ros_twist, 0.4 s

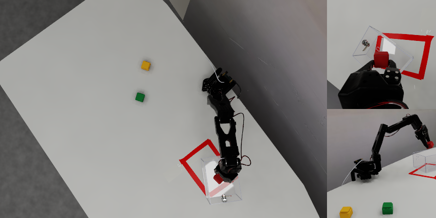R 201 227 134, 32 37 -87, 2 -92 -39, 31. Camera 211 -48 1034, -3 -4 -100, -72 70 0

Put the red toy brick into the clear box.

twist: {linear: {x: -0.018, y: 0.024, z: -0.005}, angular: {x: 0.04, y: 0.01, z: 0.04}}
gripper: {position: 0.000}
